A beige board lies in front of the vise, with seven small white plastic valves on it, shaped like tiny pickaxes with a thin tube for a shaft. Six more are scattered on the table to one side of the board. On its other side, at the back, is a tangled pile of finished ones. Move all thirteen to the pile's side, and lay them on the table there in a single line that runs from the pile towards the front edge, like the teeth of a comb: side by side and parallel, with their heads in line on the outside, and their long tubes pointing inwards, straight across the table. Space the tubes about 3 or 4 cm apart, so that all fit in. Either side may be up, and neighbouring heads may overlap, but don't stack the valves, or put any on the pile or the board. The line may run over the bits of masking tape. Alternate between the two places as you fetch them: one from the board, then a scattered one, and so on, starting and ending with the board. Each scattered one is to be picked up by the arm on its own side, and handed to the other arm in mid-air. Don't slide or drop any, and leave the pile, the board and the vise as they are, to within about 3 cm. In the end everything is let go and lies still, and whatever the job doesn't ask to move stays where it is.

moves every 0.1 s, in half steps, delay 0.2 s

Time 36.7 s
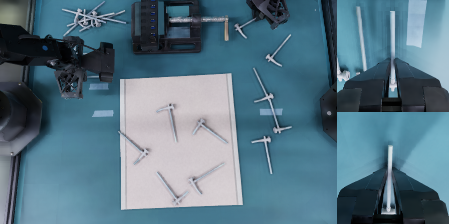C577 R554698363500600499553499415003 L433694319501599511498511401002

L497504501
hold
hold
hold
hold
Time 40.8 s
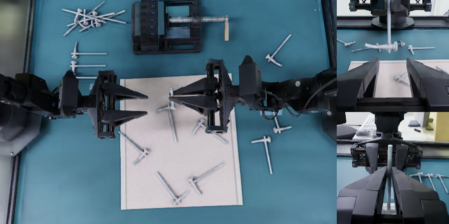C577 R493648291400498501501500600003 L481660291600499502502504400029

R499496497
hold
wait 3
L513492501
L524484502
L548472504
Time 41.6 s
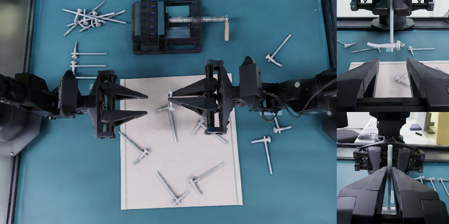C577 R493646290400496500500500600003 L481660291600499502502504400029

L564466504
L562472505
L551482503
L536488505
L528498504
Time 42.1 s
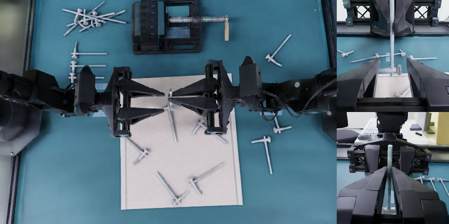C577 R493646290400496500500500600003 L492654291600499502502504400029

L517504503
L510504503
L505506503
L505504503
L505504503502500501470
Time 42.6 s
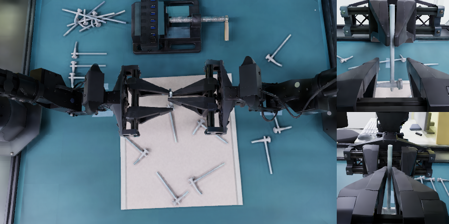C577 R493646290400496500500500600003 L495653291600498502502504400029

L505504503502500501470
L503504504500500500484
L501502503
hold
hold
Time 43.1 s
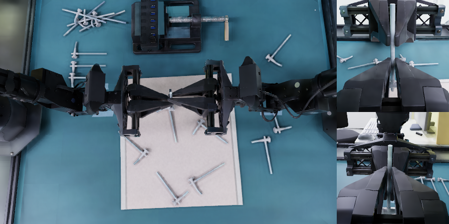C577 R493646290400496500500500600003 L496653291600498502502504400002

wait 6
R499500502500500500519
R499500502502500501519
R499498502502500501513
hold
hold
hold
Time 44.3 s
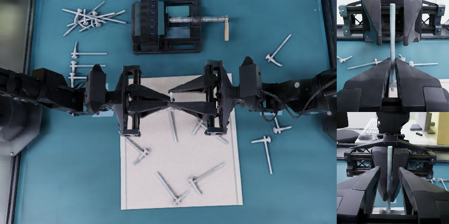C577 R493646290400496500500500600020 L496654291600498501502504400002

hold
R514502503497502496500 L485502503501498503499
R528504507494502494500 L469504503502498505499
R559514522480506479500 L430510511507496525499
R585526536467510465500 L398518518510494543499
R603536553453520453500 L386524527514492561499
R574530540469516466500 L414526523513494551499
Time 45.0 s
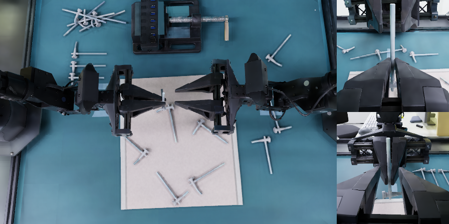C577 R500648293400507502503510599020 L487655293599511504503506400002

R579536540464518462500 L413532524511494557499
R555530524474512474500 L433528517508496546499
R568536538465524464500 L423532523509496558499
R548532525474518474500 L440528517505496549499
R567538536463526463500 L428528526506496563499
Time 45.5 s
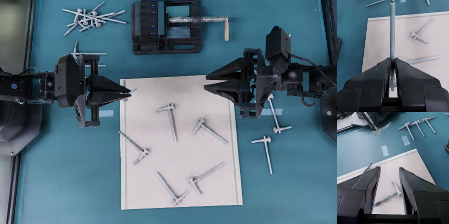C577 R513653301405530510520531593020 L470659297589545509503515401002

R550532526474518474500 L450514520504498546499
R566538537464530466510 L431520525500498562499
R581548548454542456510 L412530533496496580499
R594552558443558450505 L393542539487494596499
R594546562443566450500 L391546539482492598499
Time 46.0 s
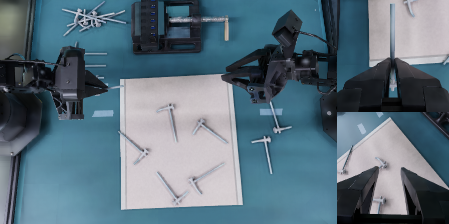C577 R527660310420558517550548572029 L452667303554584512497517401002

R589540562450570451500 L406556532479492582499
R587538561450572454500 L424562524479492566499
R586538560452578455500 L458574513486496538499
R585540557452582455500 L484586505493498517499
R581540555456584457500 L494582499
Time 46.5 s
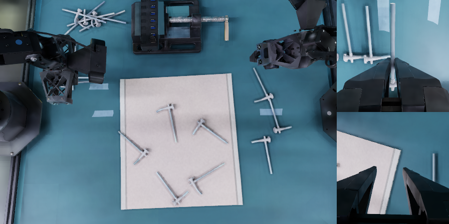C577 R548670324458589519591541508030 L433679310500600501498501400002

R580538554457584458500 L493574496
R570532546464572462500 L491556495
R559526538470562467500 L490544494
R542520524479544477500 L490530494
R529514514486530485500 L490522494
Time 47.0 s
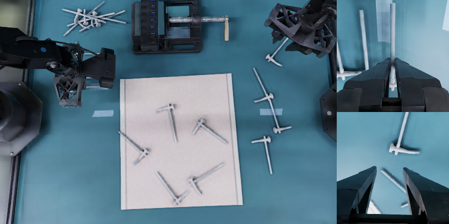C577 R565678334494600505583508444030 L433693310499600501499501400002

R515508506492514491500 L490516494
R506504501496506495500 L488510493
R503502499 L488508493
R504502497 L490508494
R504502497 L490508494
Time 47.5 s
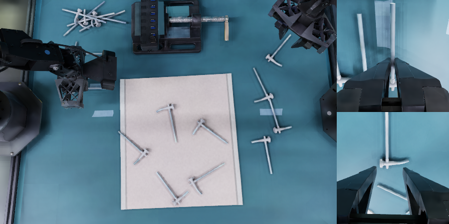C577 R568679336500600500575500434030 L433695310499600501499501400002

R504502497 L490506494
L491506495
L493504496
L497502498
hold
hold
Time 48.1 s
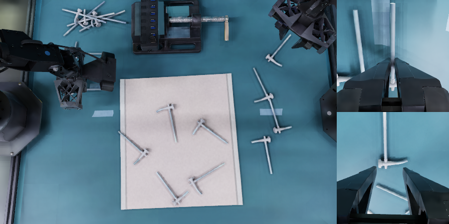C577 R568679336501600499575499434030 L432695310498600500498500400002

hold
L500500500500500500520
L500500500500500500520
L500500500500500500513
hold
hold
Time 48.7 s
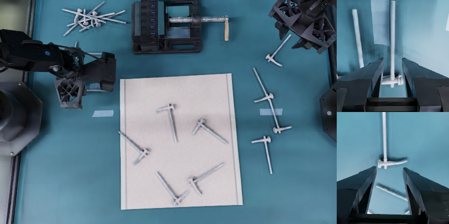C577 R568679336501600499575499434030 L432696310497600500498500400020

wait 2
L503486499500502500500
L505472498
L537444491501514498500
L573422484501524494500
L612426472501536494500
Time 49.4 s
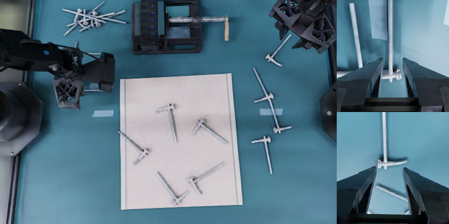C577 R568679336501600499575499434030 L431694309495600499497499400020

L635436464501540494500
L648454457502540497500
L655464454500536496500
L655474454500534496510
L656478455500530496510
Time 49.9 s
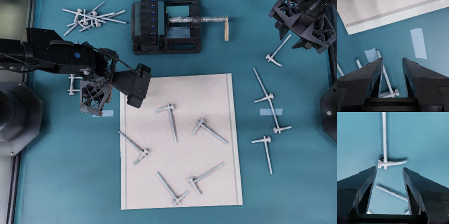C577 R568679336501600499575499434030 L456682302495600500471498404020

L656482455501528494505
L657482453501526494500
L656484452501524494500
L653484453501522494500
L634482458501520494500
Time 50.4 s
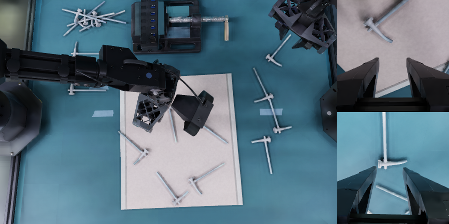C577 R568679336501600499575499434030 L492683292494600500449497414029

L617478463500516491500
L584476474500510491500
L560472483500506491500
L537470491500504491500
L524466495500502491500
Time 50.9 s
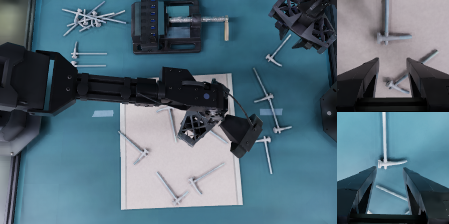C577 R568679336501600499575499434030 L511685285494600501441497420029

L516466495500502491500
L515466494500502491500
L513466493500502491500
L514466496500502491500
L511470497499502493500
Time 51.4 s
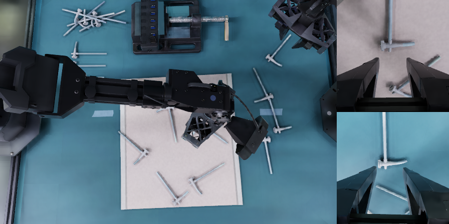C577 R568679336501600499575499434030 L514685285494600501440497420029

L508472498499500493500
L505478498
L503480499
L503488499
L501496498
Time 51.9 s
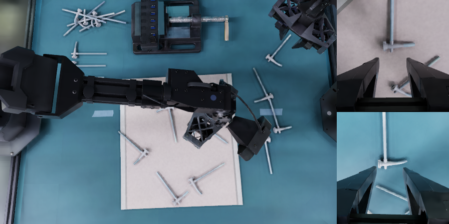C577 R568679336501600499575499434030 L515682285496600501439499421029

hold
hold
hold
hold
hold
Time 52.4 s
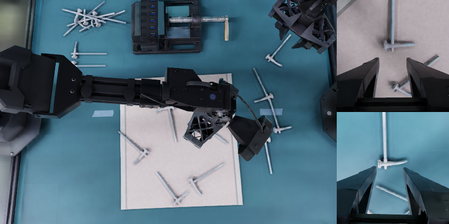C577 R568679336501600499575499434030 L515681284498600501439499421029

L506512497500502500500
L512524491
L522548485500506500500
L524576482501508503500
L519580487500506504500
L511572492500504504500
L505556498
L502548501
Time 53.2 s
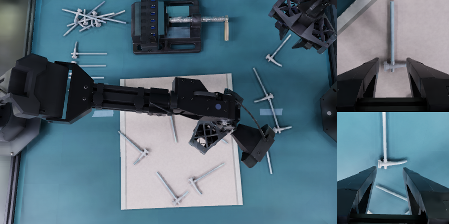C577 R568679336501600499575499434030 L520690281499600501437500422029

L500538500
L497538501
L496532500
L493532501502502505500
L495528502502502505500
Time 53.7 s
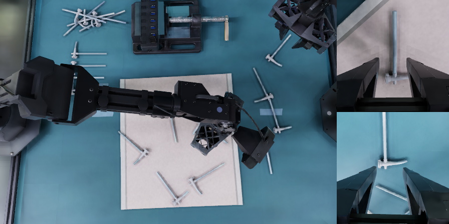C577 R568679336501600499575499434030 L521693281500600501437500422029

L493528501502502505500
L494528503502502505500
L495526502502502505500
L495522502
L497512501
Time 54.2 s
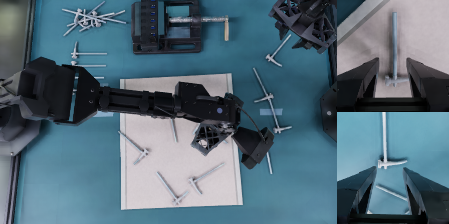C577 R568679336501600499575499434030 L520695281499600501437500423029

hold
hold
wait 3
L499502502499500502470
L500502500499500502470
L499500497498500499484
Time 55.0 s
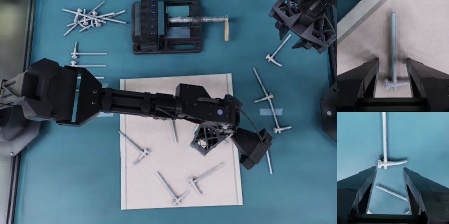C577 R568679336501600499575499434030 L520696282498600502436500423016

hold
hold
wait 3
R504508509
R507518516
R517542528500504500500 L496484500
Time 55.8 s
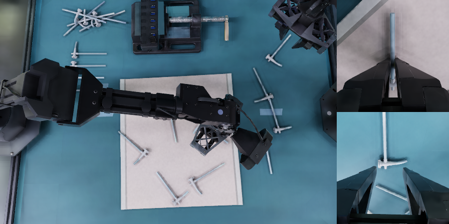C577 R568679336501600499575499434030 L520696282498600502436500423002

R522564535 L492468502
R524572527 L459436507499494502499
R521568516 L431402516500488500499
R514554503 L395394528500480496499
R511546497 L369410536499474493499
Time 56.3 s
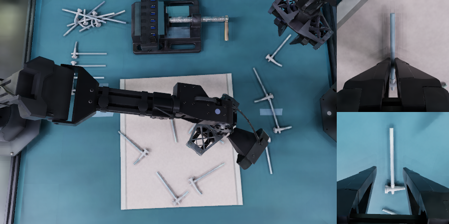C577 R571690344500600500574500432030 L514691282494600501437497422002

R510534494 L351440545499470493499
R509526492 L344460548500468496499
R509518492 L341476546499468497499
R509514489 L338488544501466498499
R509510489 L336496543501464498499
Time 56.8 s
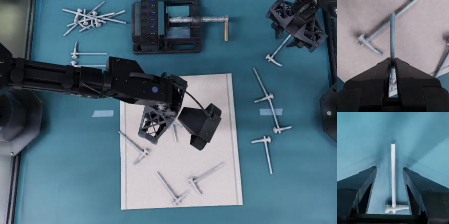C577 R571696345500600500574500432030 L482679289496600501454499411002

R509510489 L337502541500462500499
R509510489 L338510542500460500499
R508510491 L341514541500456500499
R508508491 L366522534499460502499
R509508489 L389530527501464503499
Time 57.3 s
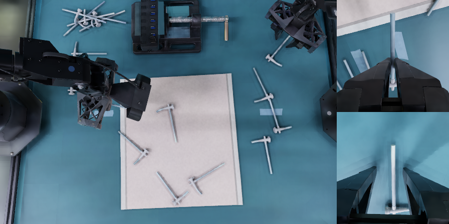C577 R571697345500600500574500432030 L447678297498600500481500402002

R509508489 L429546515501476503499
R509506489 L461560508500488504499
R507506492497502498471 L479570504500494504499
R505502496498502499471 L486576504500496504499
R504502497500500500485 L487564502500496504499
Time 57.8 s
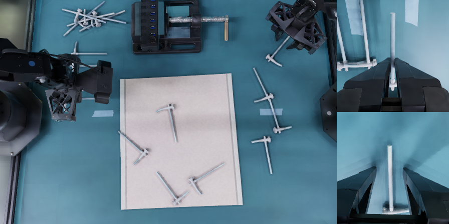C577 R572697344500600499574499432023 L434685300499600500496500400002

R502502497 L486552504499496506499
R502502497 L485538503499496506499
R504502497 L486530501499498506499
R505502496 L486522501499498506499
R505502496 L486516501499498506499
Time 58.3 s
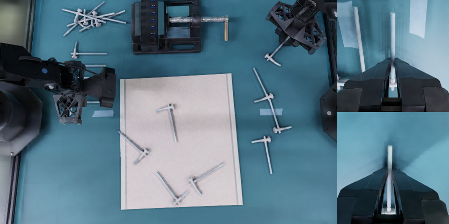C577 R572698344500600499573500432003 L434694300500600501496501400002

R502502497 L486514501499498506499
R505502496 L486512501500496504499
R505502496 L486512501
R505502496 L486512501
R505502496 L488510500
